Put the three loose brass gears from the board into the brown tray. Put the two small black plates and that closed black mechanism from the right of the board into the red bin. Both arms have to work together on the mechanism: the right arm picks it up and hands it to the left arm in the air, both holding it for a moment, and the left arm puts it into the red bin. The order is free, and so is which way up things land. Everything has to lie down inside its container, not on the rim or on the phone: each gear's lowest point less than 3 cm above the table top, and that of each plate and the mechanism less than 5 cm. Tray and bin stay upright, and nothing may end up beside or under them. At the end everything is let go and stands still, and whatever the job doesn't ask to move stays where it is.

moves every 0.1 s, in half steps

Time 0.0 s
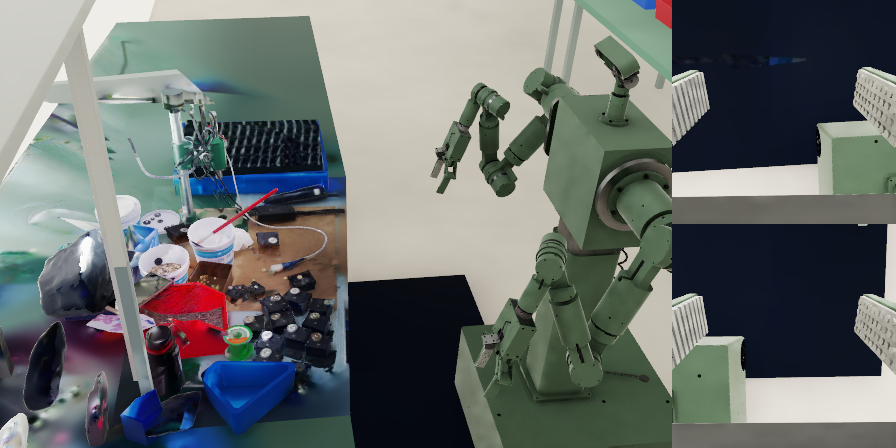C534 R588814768469595498491500600087e635801779 L589814552472596499494499600086e645797550 E500536

B500500499 E500606
E500607
E500561
E500514
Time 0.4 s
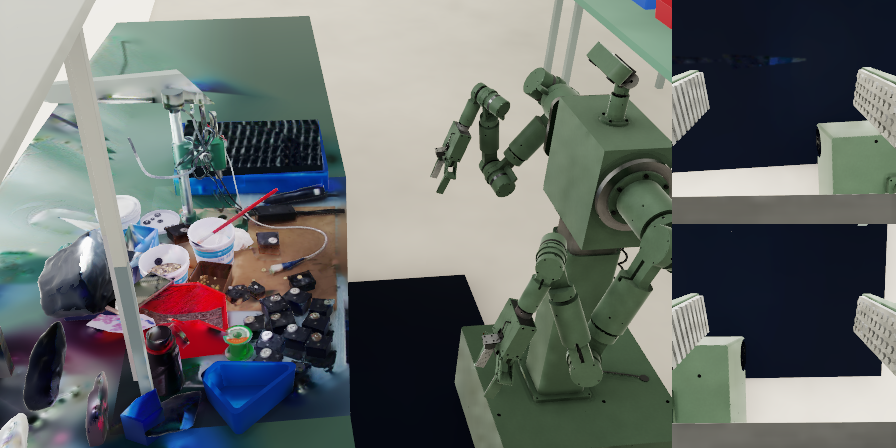C534 R587814768469595498491500600086e634801779 L589814552472596499494499600086e645797550 E500555

hold
hold
R500486500e500486500 L500486500e500486500
R500472500e500472500 L500472500e500472500
R498468500e514466499 L498468500e510464501
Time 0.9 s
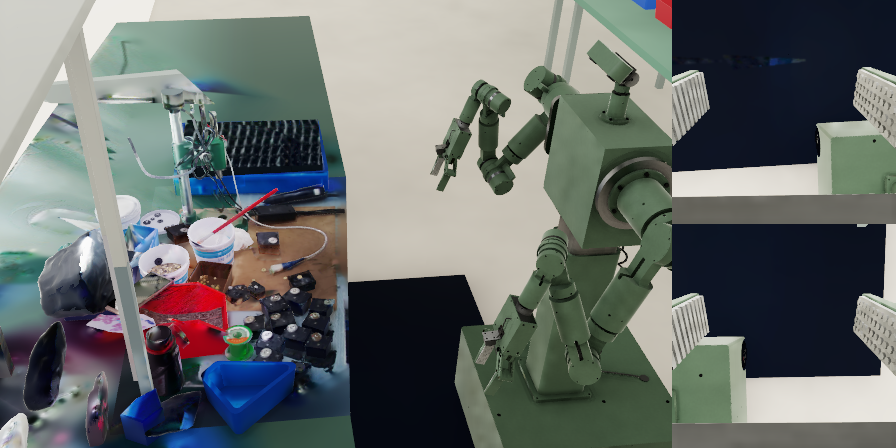C534 R587811768469595498491500600086e633798779 L589810552471596499494499600086e644794550 E500555

R500464500e514460499 L500464500e510460501
R500464500e506462499 L500464500e504462502
R498466500e518464498 L498466500e512462503
R502464500e516460500 L502464500e512460503
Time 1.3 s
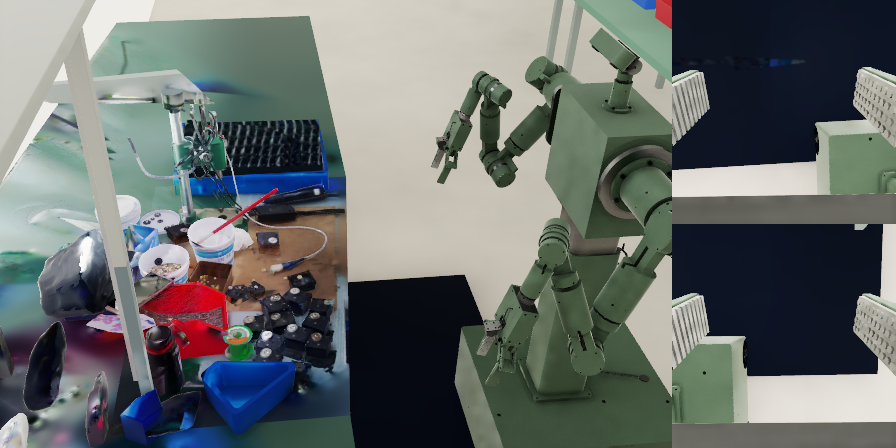C534 R588804768469595498491500600086e633791779 L589803552472596499494499600086e645787550 E500555

R502464500e508462501 L502464500e506462501
R498466500e520462498 L498466500e514462501
R500464500e518460498 L500464500e512458503
R500464500e510462499 L500464500e508462503
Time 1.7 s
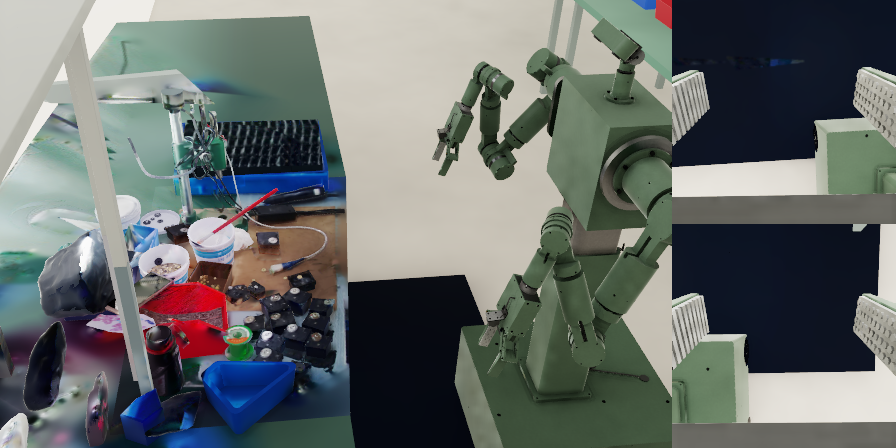C534 R588797768469595498491500600086e632784779 L589796552472596499494499600086e644780549 E500555

R498466502e522462498 L498466500e516462504
R502464500e522460498 L502464500e516458504
R502464500e514460499 L502464500e510460501
R500464500e506462501 L500464500e504462500
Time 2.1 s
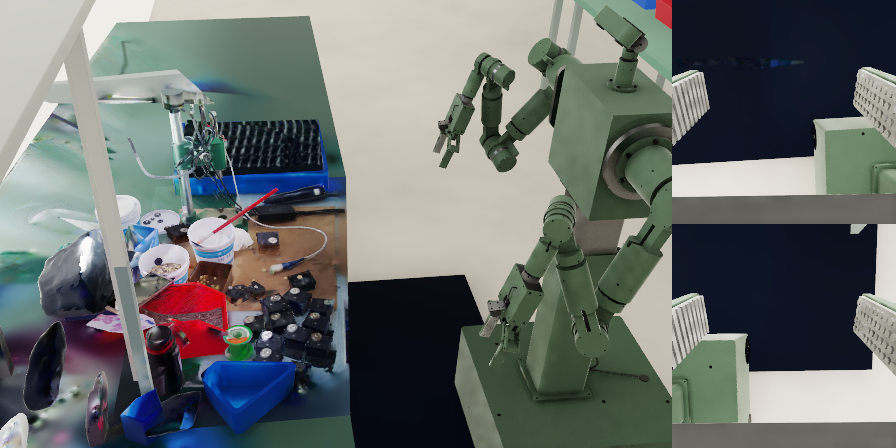C534 R588790768469595498491500600086e633777779 L589789552472596499494499600086e644773549 E500555

R496466500e516464498 L498468500e512462503
R502464500e516460498 L502464500e512460503
R502464500e508462501 L500464500e504462500
R498466500e520462500 L498466500e514462503
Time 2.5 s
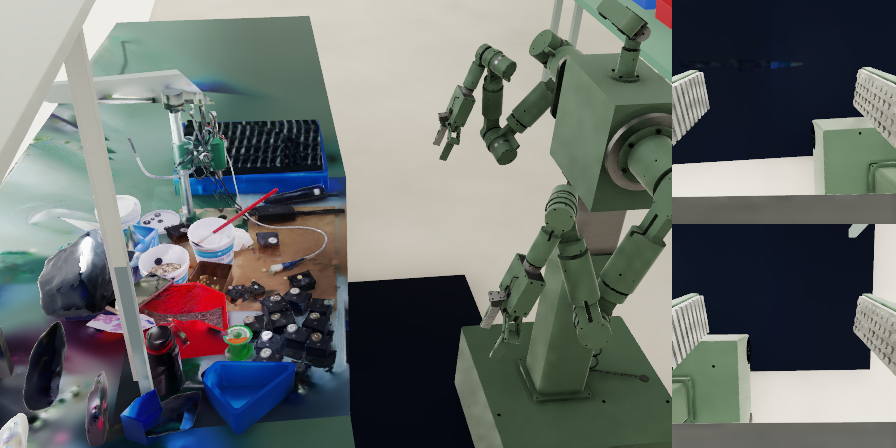C534 R587784768469595498491500600086e632772779 L589783552471596499494499600086e644767549 E500555

R500464500e518460498 L502464500e512458503
R500464500e510462499 L500464500e508460501
R502464500e504464500 L500464500e502462500
R498466500e514464499 L498466500e510464503
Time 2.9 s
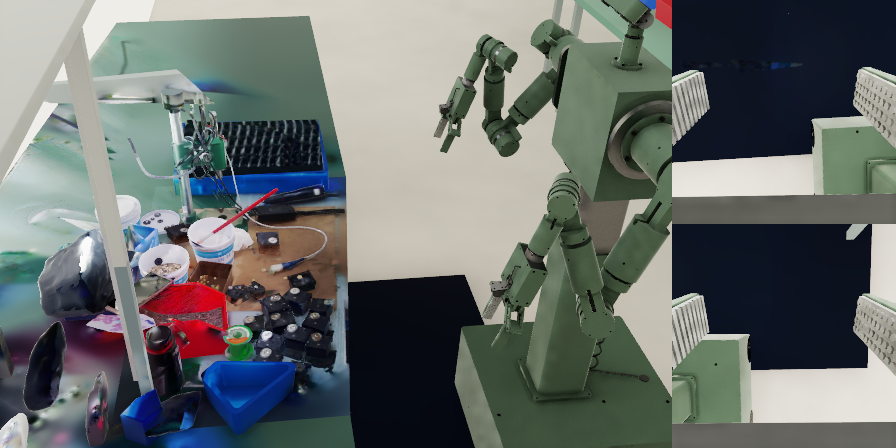C534 R588776768469595498491500600086e633764779 L589775552472596499494499600086e644760550 E500555

R500464500e514460499 L502464500e510460503
R498476502e526472499 L498476500e518470504
R502488500e524482496 L500488500e516480504
Re526492497 Le518490504
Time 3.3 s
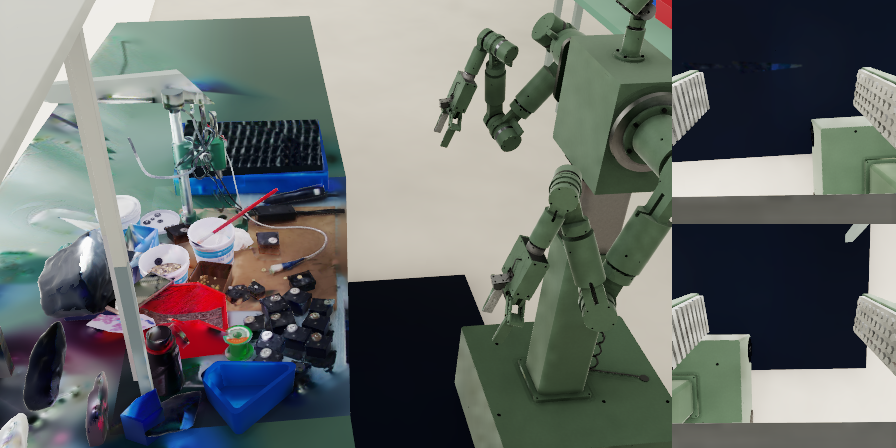C534 R587772768469595498491500600086e634760779 L589771552471596499494499600086e645755550 E500555

R502498500e508494501 L504496500e506494501
Re502500500 Le500498500
Re500498500 Le500500500
hold
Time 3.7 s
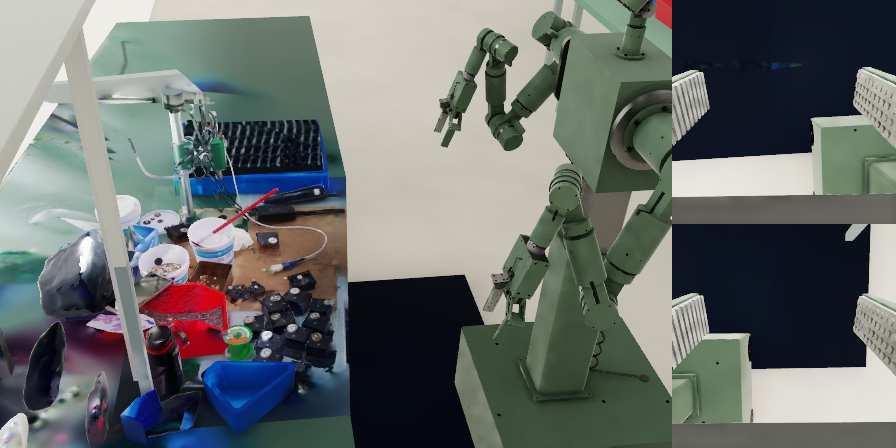C534 R587772768469595498491500600086e634759779 L589771552472596499494499600086e645755550 E500555

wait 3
B505500500
B510501500
B515502500
B518502500
B519503500
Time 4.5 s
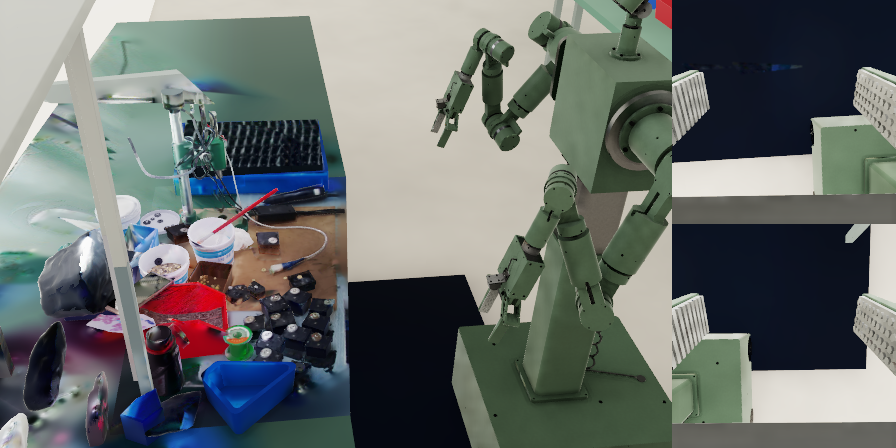C534 R584772767469595498491500600086e631759779 L586771552472596499494499600086e642755549 E500555

B519503500
B519503500
B519503500
B519503500
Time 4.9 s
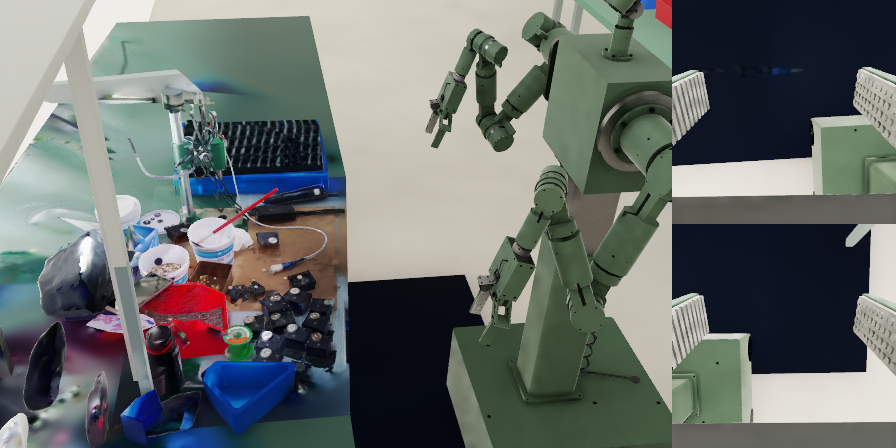C534 R579772766469595498491500600086e627759778 L581771551472596499494499600086e637755548 E500555

B519503500
B520503500
B520503500
B520503500
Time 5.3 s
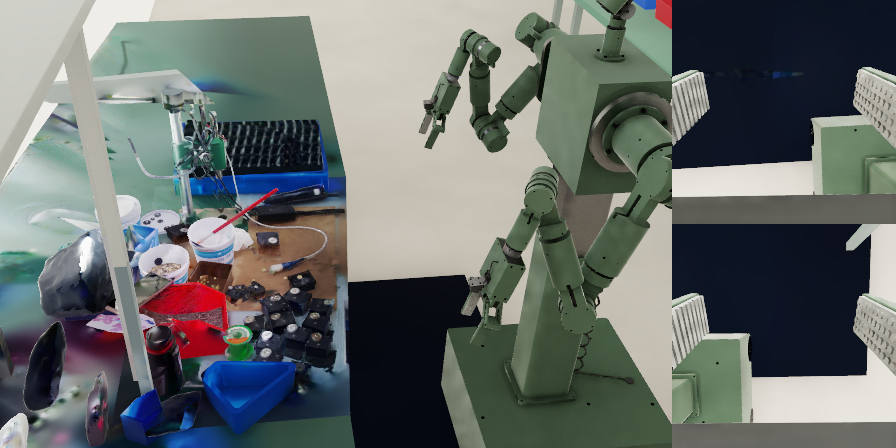C534 R574772765469595498491500600086e622759777 L576771550472596499494499600086e632755547 E500555

B519503500
B519503500
B519503500
B519503500
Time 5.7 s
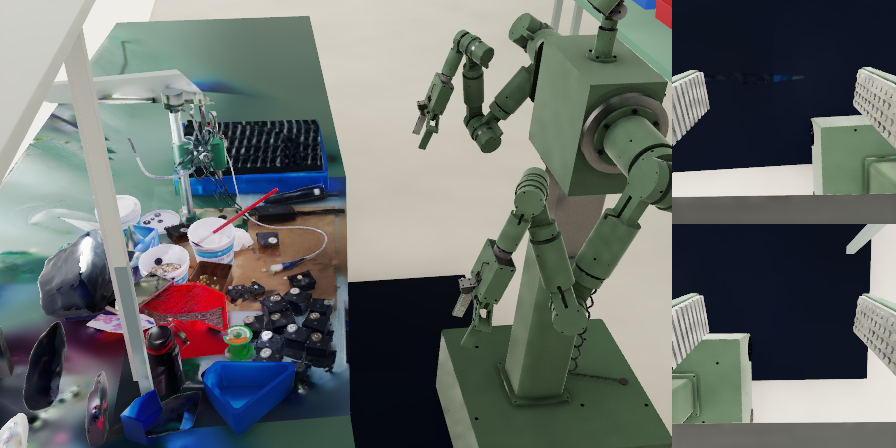C534 R570772764469595498491500600086e617759776 L572771549472596499494499600086e628755546 E500555

B519503500
B519503500
B520503500
B520503500
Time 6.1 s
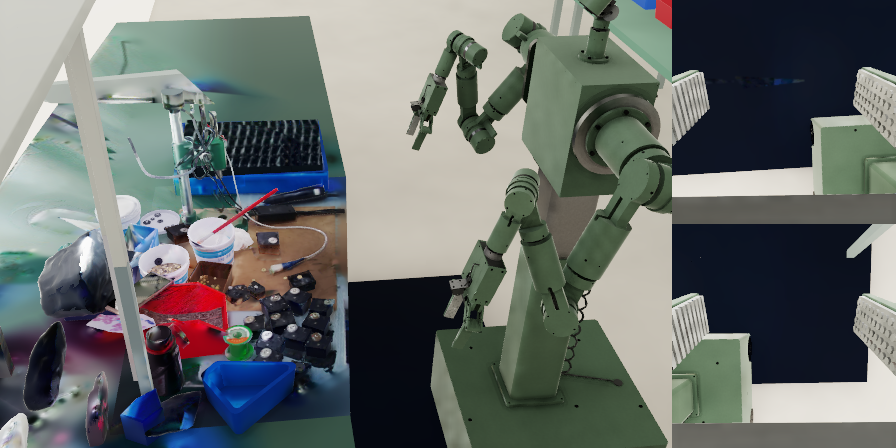C534 R565772763469595498491500600086e612759775 L567771548472596499494499600086e623755545 E500555

B520503500
B519503500
B519502500
B519502500
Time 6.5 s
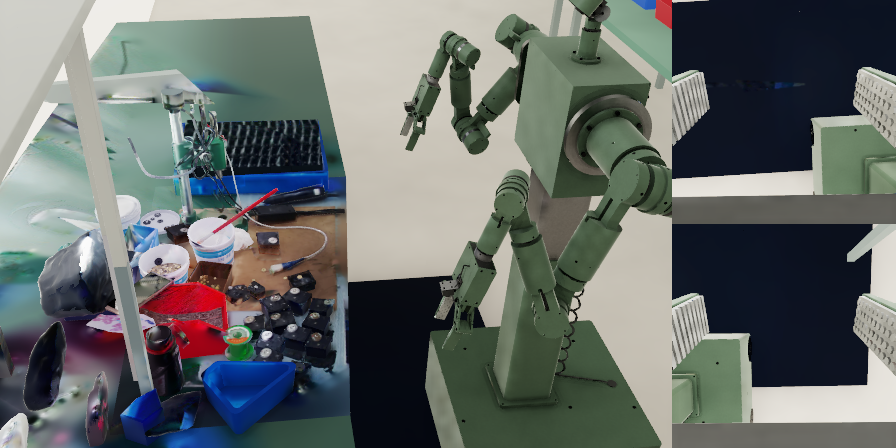C534 R560772762469595498491500600086e607759773 L562771547472596499494499600086e618755544 E500555

B519503500
B519503500
B519503500
B520503500
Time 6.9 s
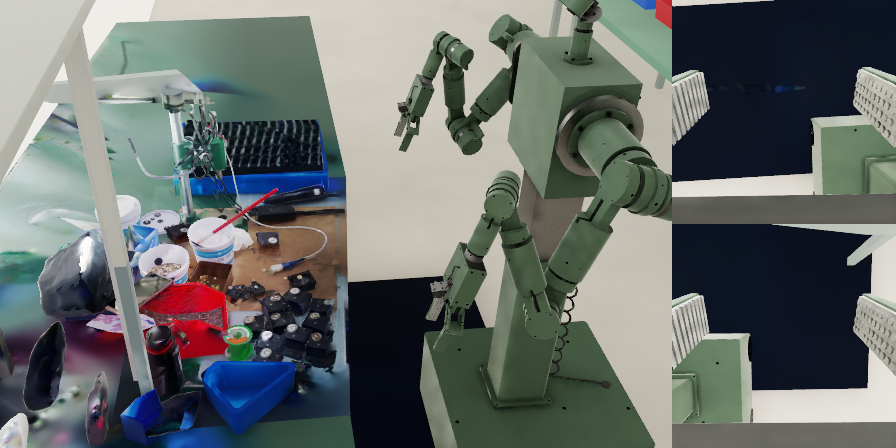C534 R555772761469595498491500600086e602759772 L556771546472596499494499600086e613755543 E500555

B520503500
B520503500
B519503500
B519503500
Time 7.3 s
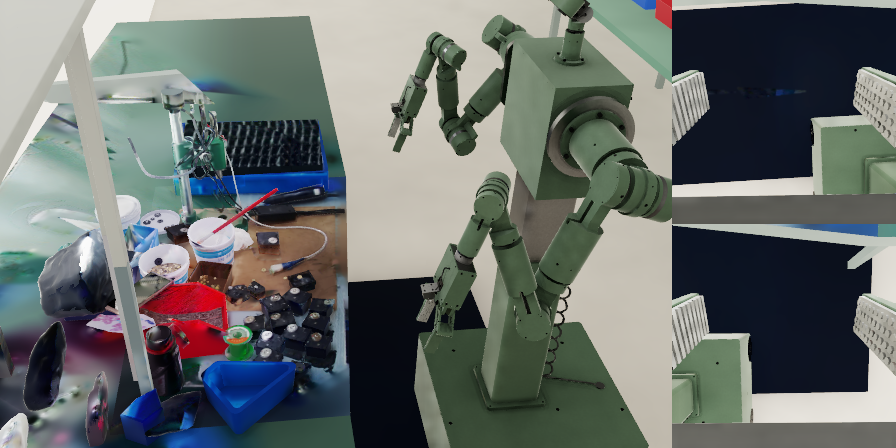C534 R549772760469595498491500600086e597759771 L551771545472596499494499600086e607755542 E500555

B519503500
B519503500
B519503500
B520503500
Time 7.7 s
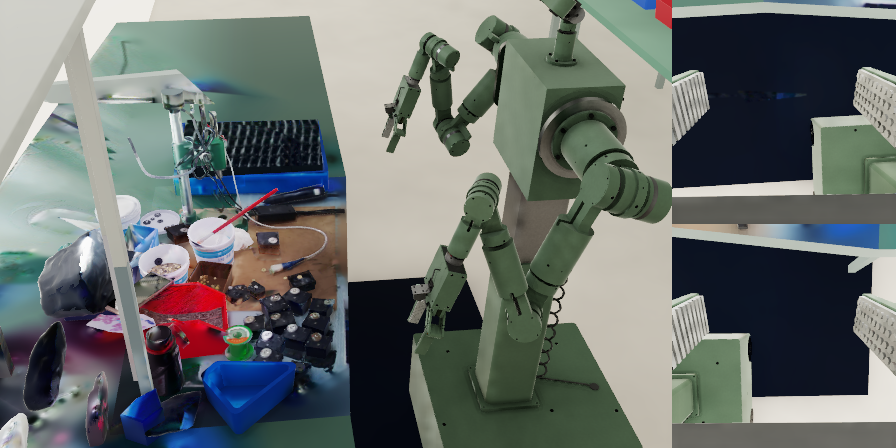C534 R545772759469595498491500600086e592759770 L546771543472596499494499600086e603755541 E500555

B520503500
B520503500
B519503500
B519503500
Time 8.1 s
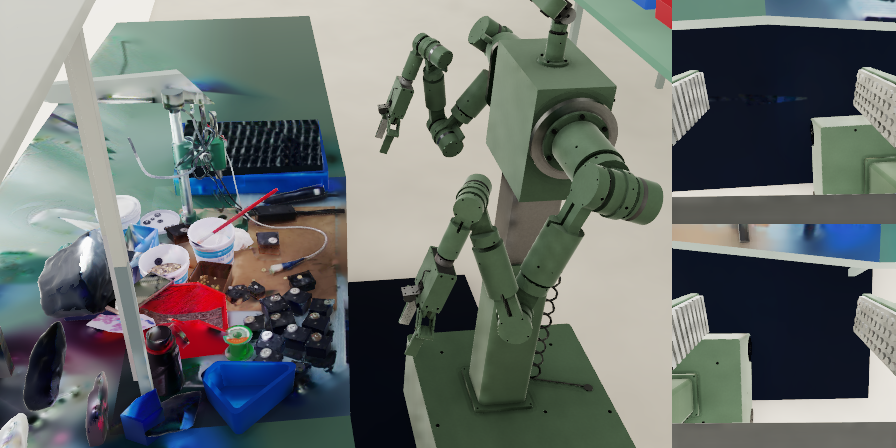C534 R540772758469595498491500600086e587759769 L541771542472596499494499600086e598755540 E500555

B519503500
B519503500
B519503500
B519503500
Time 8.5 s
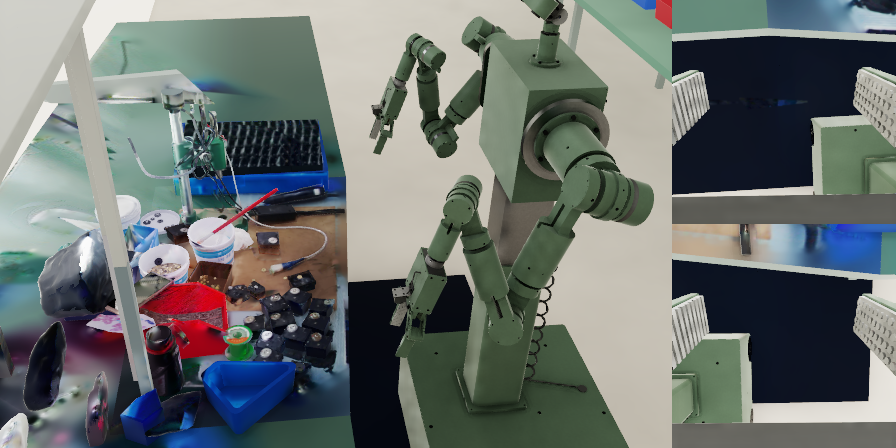C534 R535772757469595498491500600086e582759768 L536771541472596499494499600086e593755539 E500555

B519503500
B520503500
B520503500
B520503500
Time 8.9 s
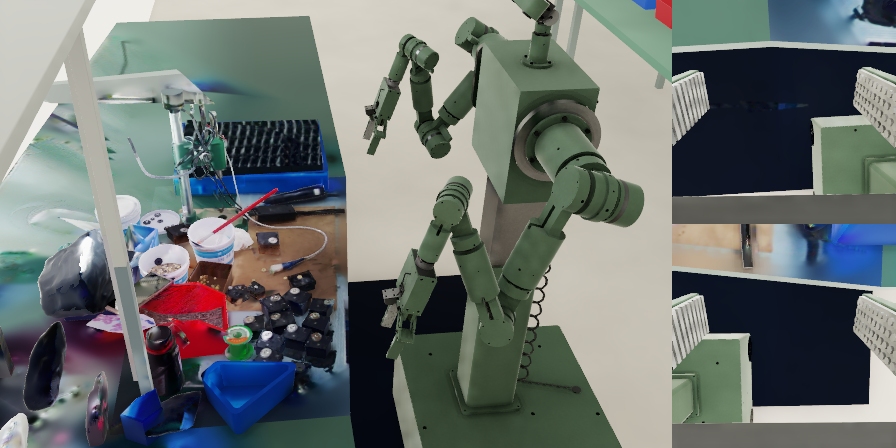C534 R530772756469595498491500600086e577759767 L531771540472596499494499600086e588755538 E500555

B519503500
B519503500
B519503500
B519502500
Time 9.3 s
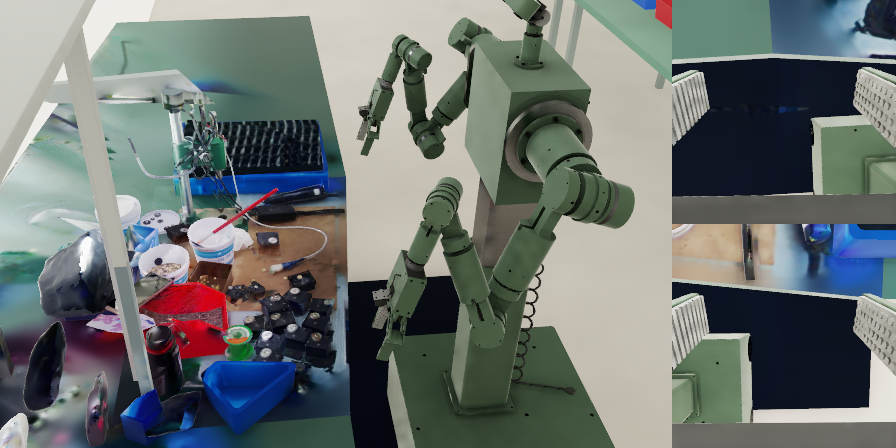C534 R525772755469595498491500600086e573759766 L527771539472596499494499600086e583755537 E500555

B520502500
B520503500
B520503500
B519503500
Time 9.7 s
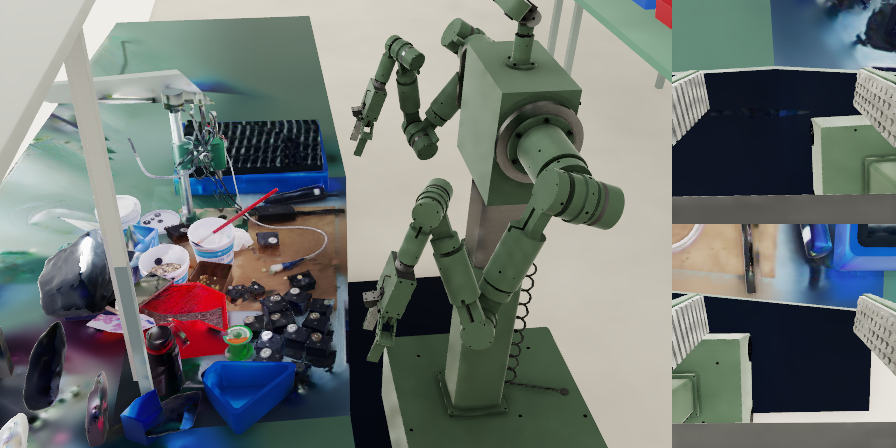C534 R520772754469595498491500600086e567759765 L522771538472596499494499600086e578755536 E500555

B519503500
B519503500
B519503500
B519503500
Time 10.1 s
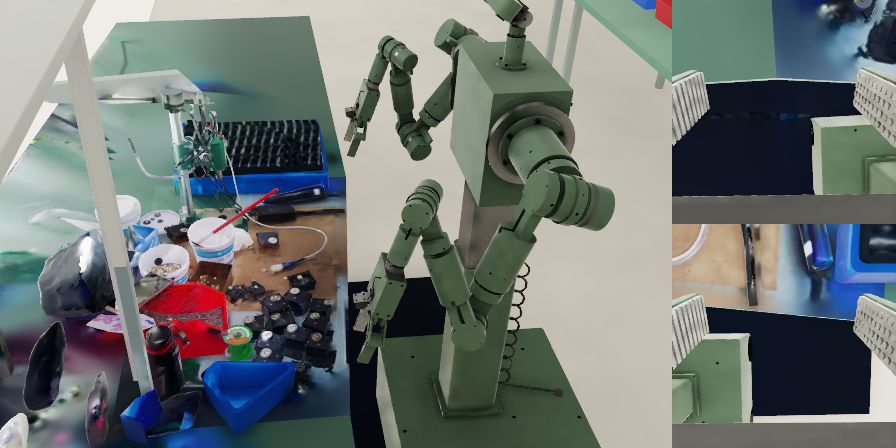C534 R515772753469595498491500600086e562759764 L517771537472596499494499600086e573755535 E500555

B519503500
B519503500
B520503500
B520503500
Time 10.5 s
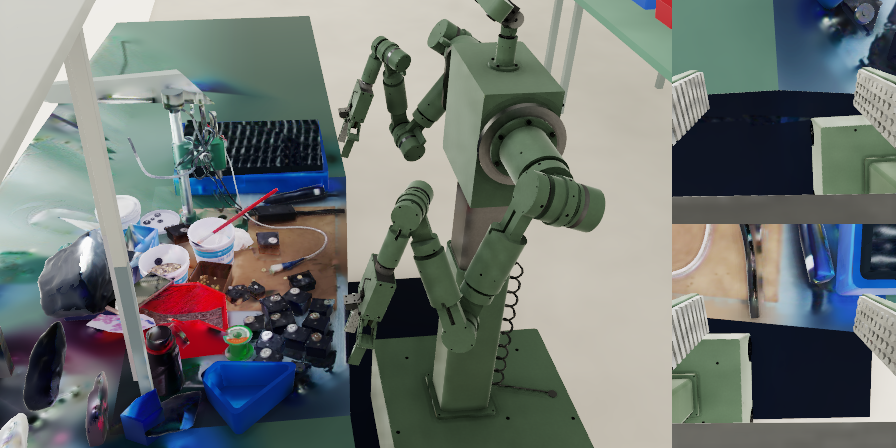C534 R511772752469595498491500600086e558759763 L512771536472596499494499600086e569755534 E500555

B520503500
B519503500
B519503500
B519503500
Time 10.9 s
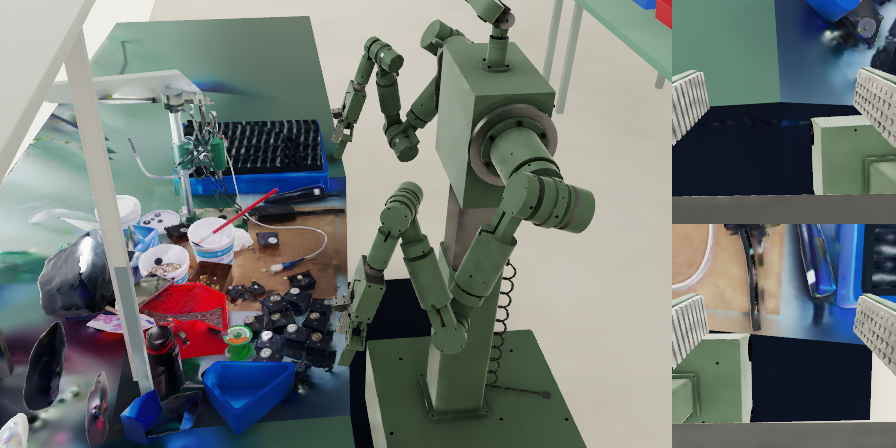C534 R505772750469595498491500600086e552759762 L507771535472596499494499600086e563755533 E500555

B519503500
B520503500
B520503500
B520503500
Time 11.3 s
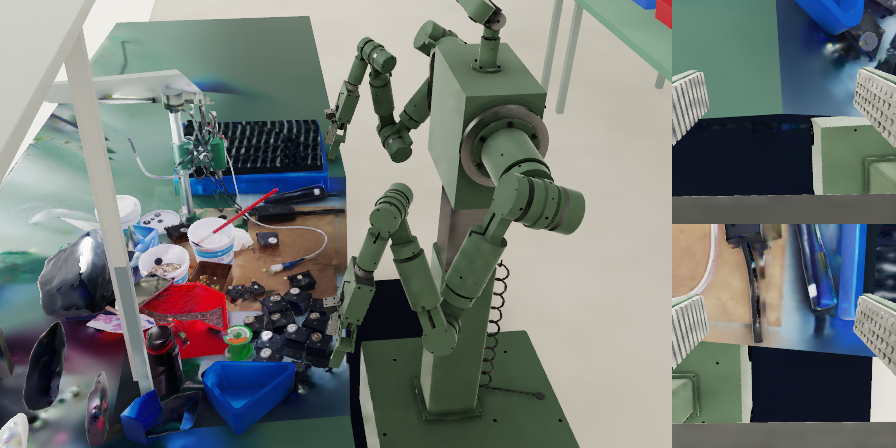C534 R501772749469595498491500600086e548759761 L502771534472596499494499600086e559755532 E500555

B519503500
B519503500
B519503500
B519503500
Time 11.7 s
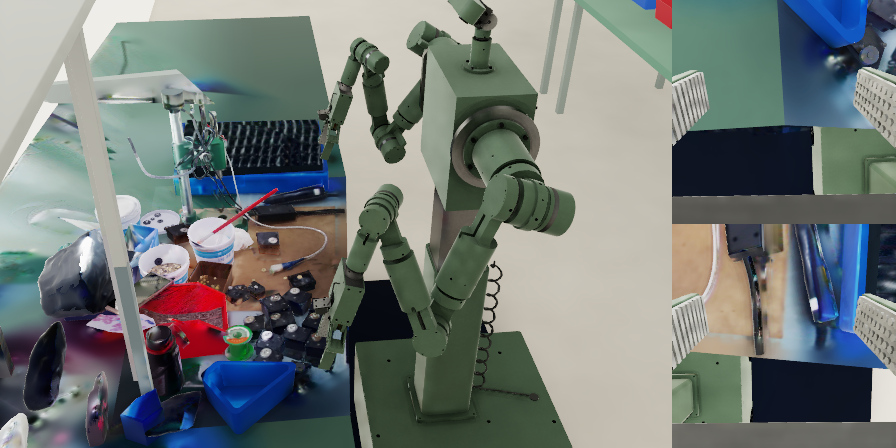C534 R495772748469595498491500600086e542759760 L497771533472596499494499600086e553755530 E500555

B519503500
B519503500
B519503500
B520503500
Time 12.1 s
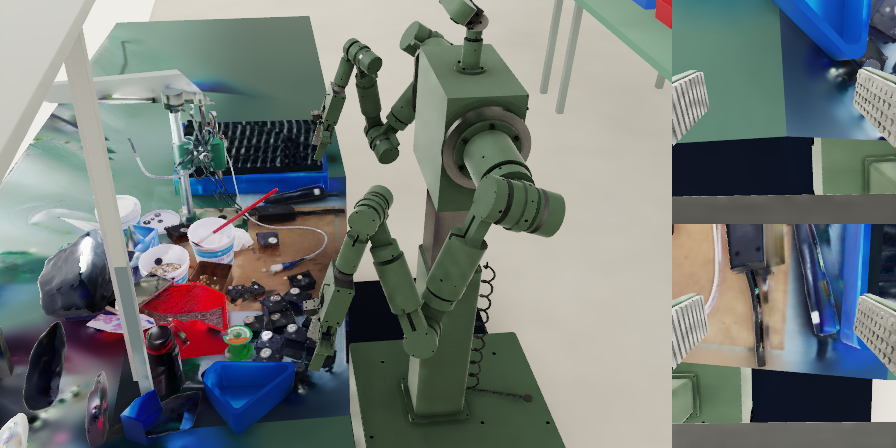C534 R490772747469595498491500600086e537759759 L492771532472596499494499600086e548755529 E500555

B520503500
B520503500
B519503500
B519503500
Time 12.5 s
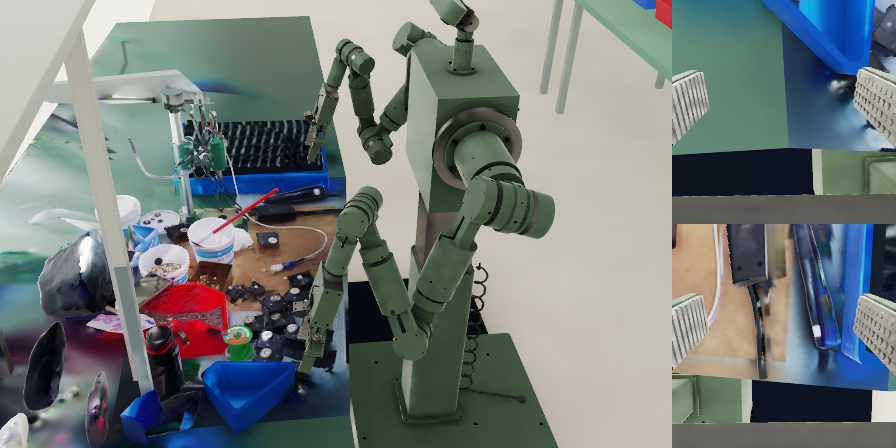C534 R485772746469595498491500600086e532759758 L487771531472596499494499600086e543755528 E500555

B519503500
B519503500
B519503500
B519502500
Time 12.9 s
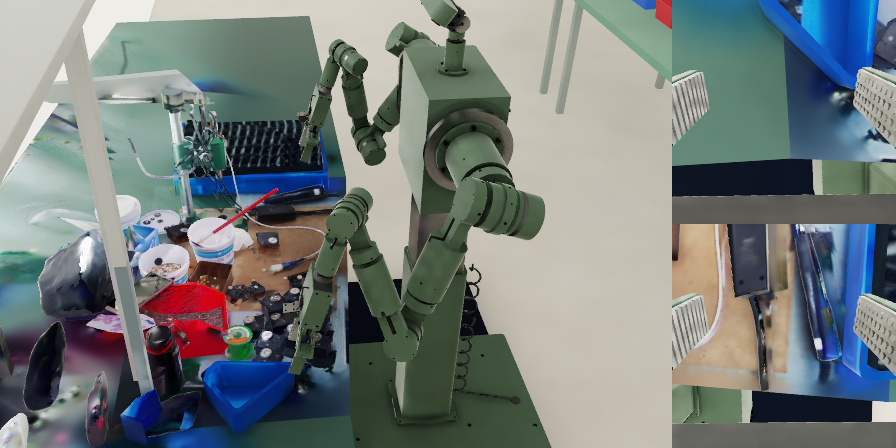C534 R480772745469595498491500600086e527759757 L482771530472596499494499600086e538755527 E500555

B519502500
B520503500
B520503500
B515503500
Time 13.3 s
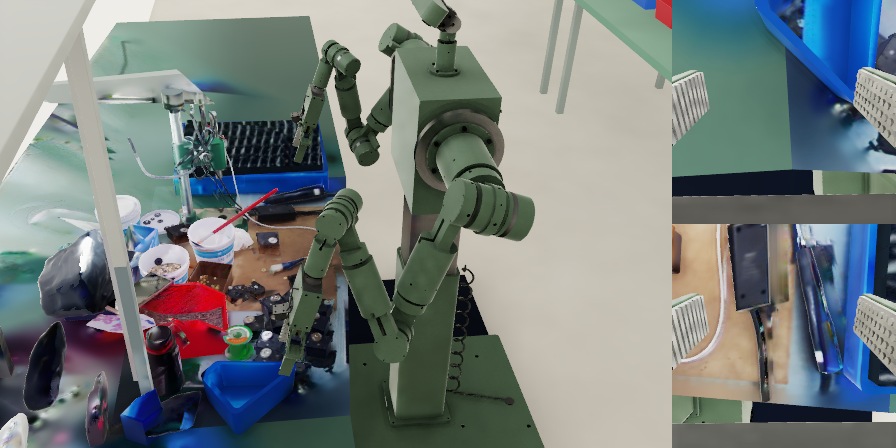C534 R475772744469595498491500600086e523759756 L477771529472596499494499600086e534755526 E500555

B510502500
hold
hold
hold
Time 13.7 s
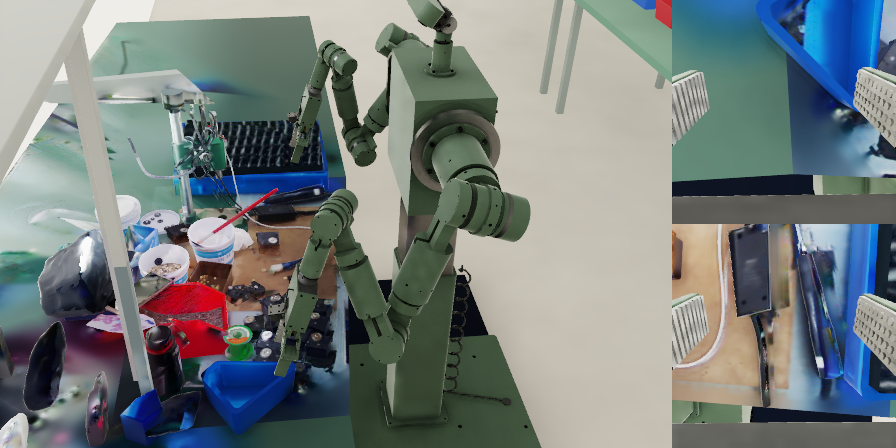C534 R474772744469595498491500600086e521759755 L475771529472596499494499600086e532755526 E500555

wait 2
L496504516498510500492
L493508531496520500492
L491512551494532499494
L489514569494544501500
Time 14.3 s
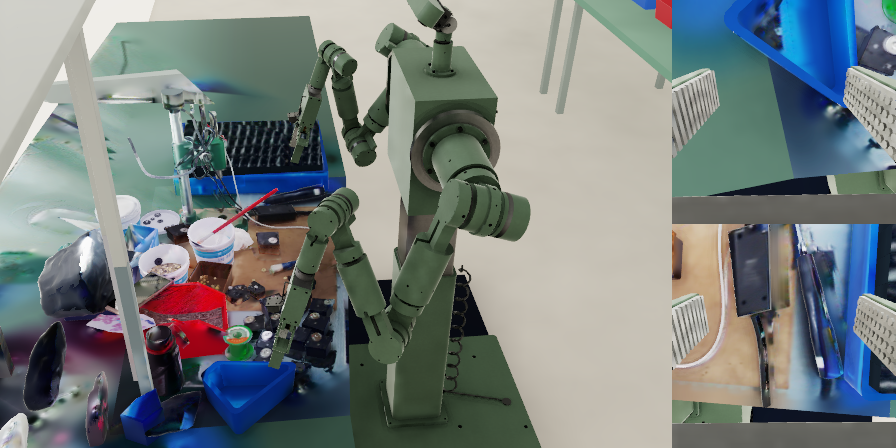C534 R474772744469595498491500600086e521759755 L474773536471596501510502600077e532755526 E500555

L488518583492552501500
L485522593488558501500
L485522597488560501500
L485522597490560499500
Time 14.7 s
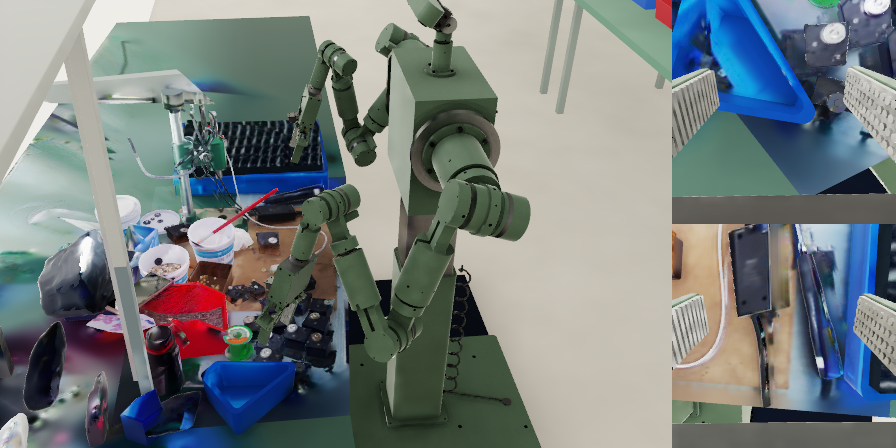C534 R474772744469595498491500600086e521759755 L470778559473596507556510582077e530754527 E500555

L483520597490560499500
L483520597490560501500
L485520597490560501500
L485520597488560501500
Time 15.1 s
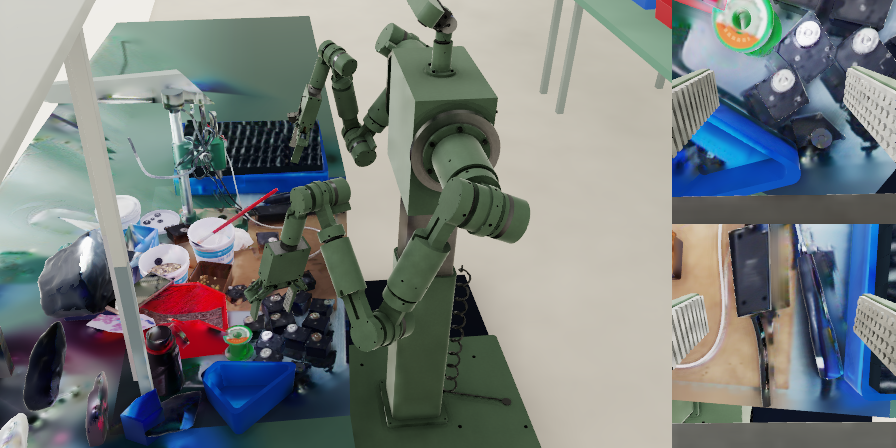C534 R474772744469595498491500600086e521759755 L467783581477597511588516546077e523750530 E500555

L483520597488560503500
L483520597490560501500
L483518597490560501500
L481518597490560501500e470472563
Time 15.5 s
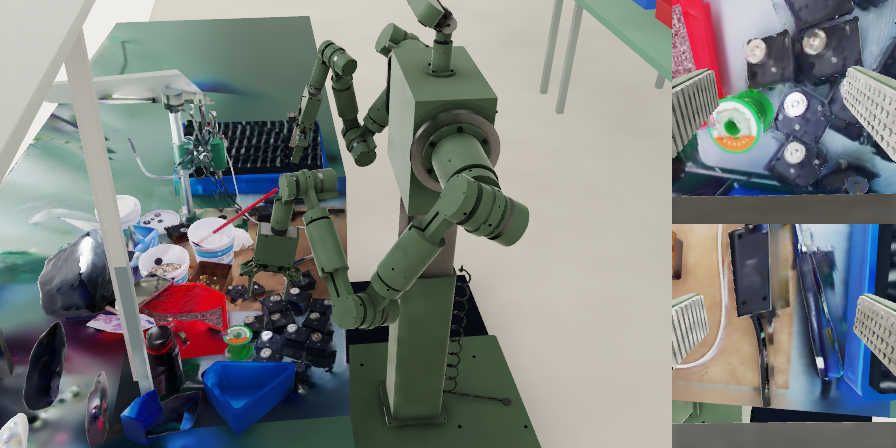C534 R474772744469595498491500600086e521759755 L463789603482597513598518499077e514743539 E500555

L483520595490560501500e475472574
L484518599490560501500
L483518597490560501500
L482516599490560501500e485458591
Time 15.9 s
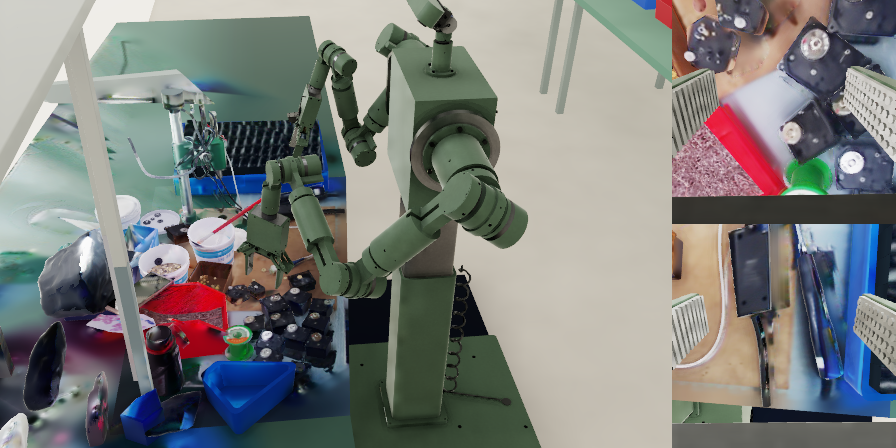C534 R474772744469595498491500600086e521759755 L459794624488598512586517452077e508734554 E500555

L486514583490552501500e499466592
L491512575494544501500
L493508556496532502500
L492506537494522499500
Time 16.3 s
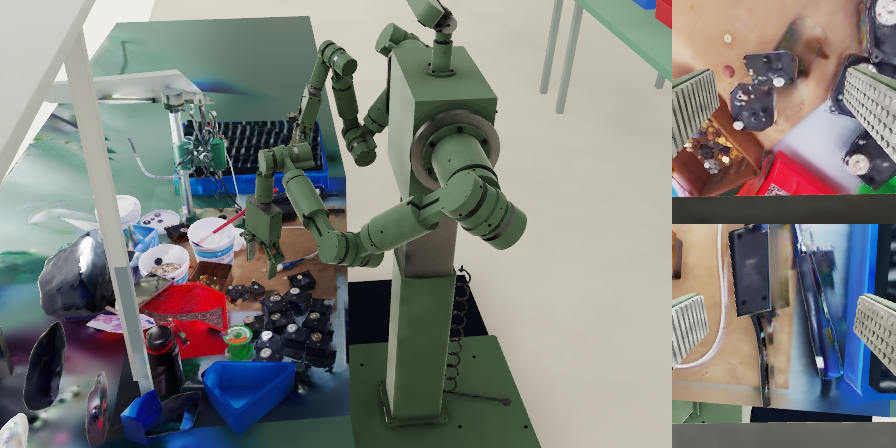C534 R474772744469595498491500600086e521759755 L457797639491599510567514428077e507727568 E500555

L496500520498510500500e509488533
L500496504e511508513
hold
hold
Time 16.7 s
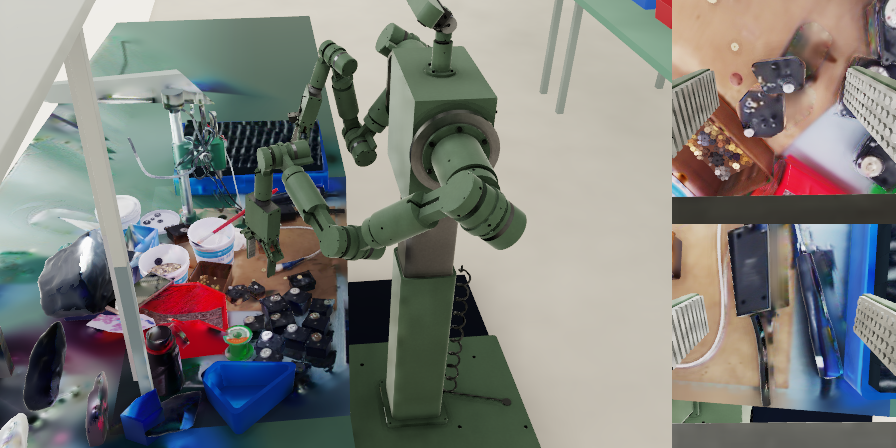C534 R474772744469595498492500600086e521759755 L457797640491599511566514426077e508726572 E500555

hold
L496516500
L492532499
L488550501498502500500
L486564501
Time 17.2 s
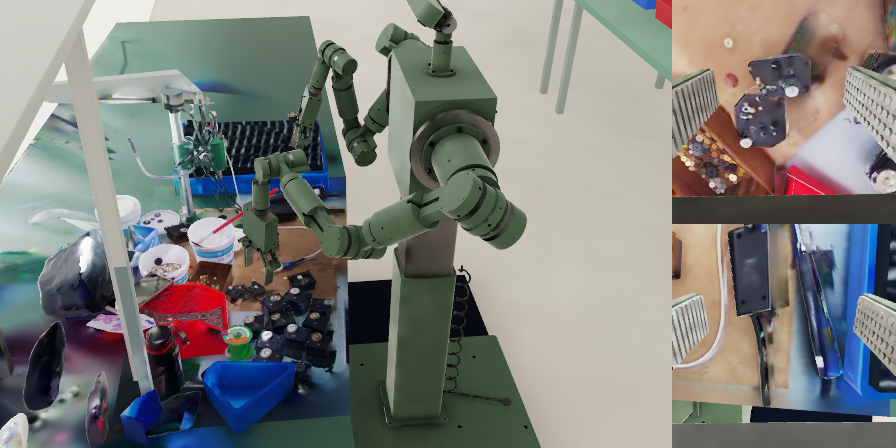C534 R474772744469595498492500600086e521759755 L454806641491599510565514425077e509727573 E500555

L492558501e518514520
L496552504e520514522
L501540506
L500532504
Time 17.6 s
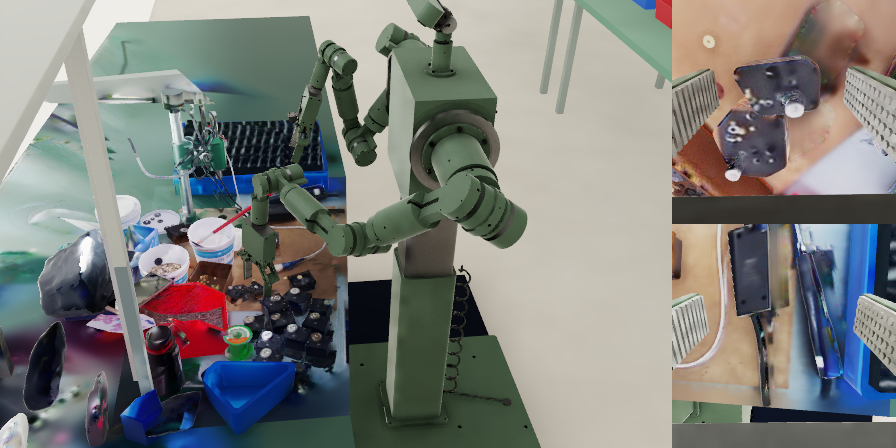C534 R474772744469595498492500600086e521759755 L453816641491599510565514425077e511728577 E500555

L500518502500500500494
L500502500500500500494
L500498500500500500494
L500498500500500500487
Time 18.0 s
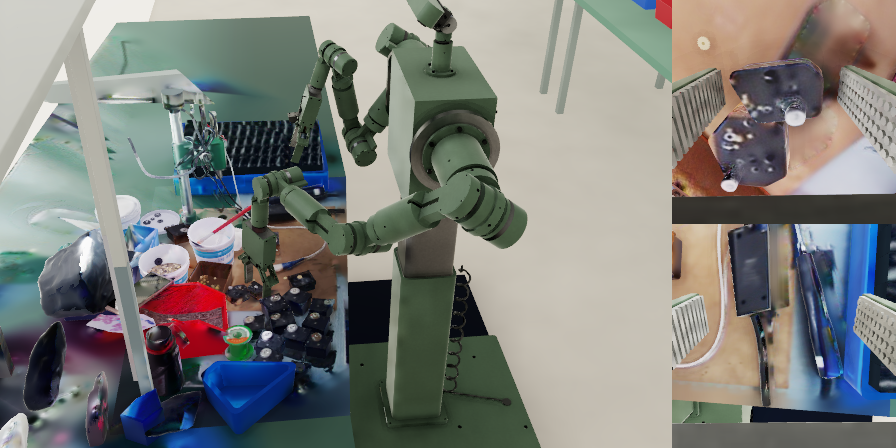C534 R474772744469595498492500600086e521759755 L453818641491599510565514425070e512728577 E500555

L500500500500500500487
L500500500500500500487
L500498500500500500487
L500498500500500500487
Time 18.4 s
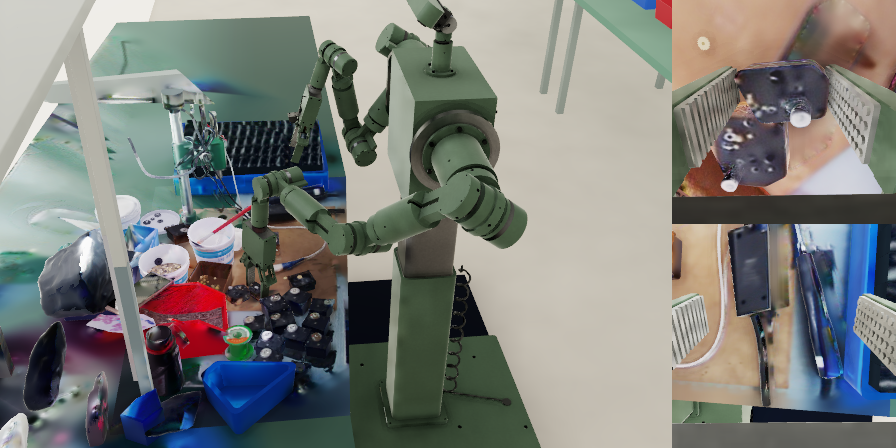C534 R474772744469595498492500600086e521759755 L453818642491599510565514425054e512728577 E500555

L500500500500500500487
L500500500500500500494
L500498500500500500494
L502484498500500500494
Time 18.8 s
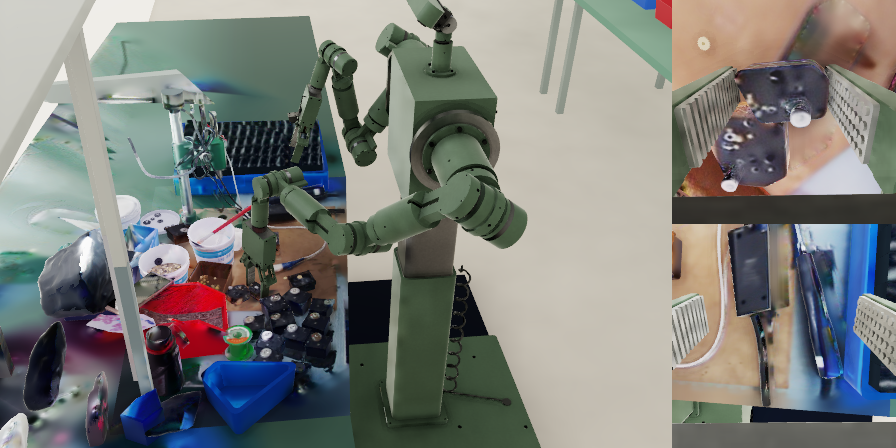C534 R474772744469595498492500600086e521759755 L453817641491599510565514425054e511728577 E500555

L502468496500500500504
L505450494
L505436494
L502450496
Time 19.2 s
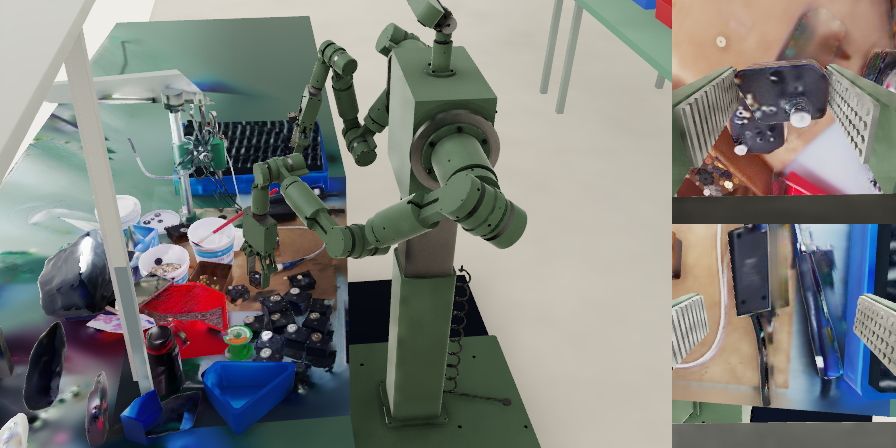C534 R474772744469595498492500600086e521759755 L455806640491599510565513425054e511728575 E500555

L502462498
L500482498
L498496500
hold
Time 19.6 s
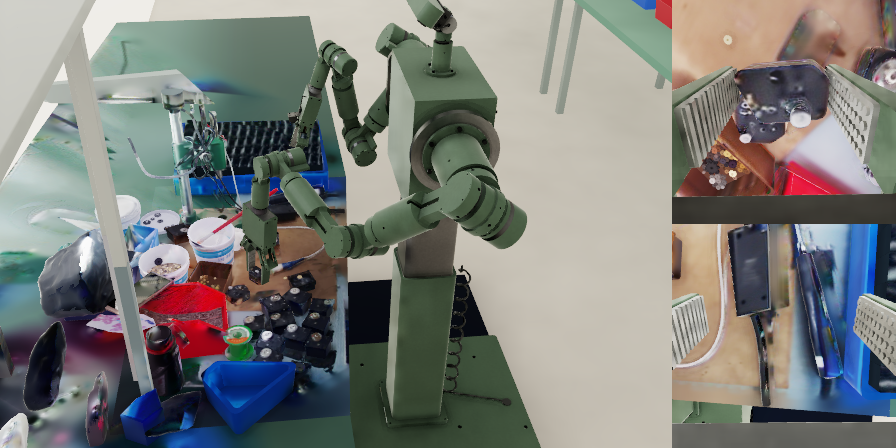C534 R474772744469595498492500600086e521759755 L455803640491599510565514425054e510728574 E500555

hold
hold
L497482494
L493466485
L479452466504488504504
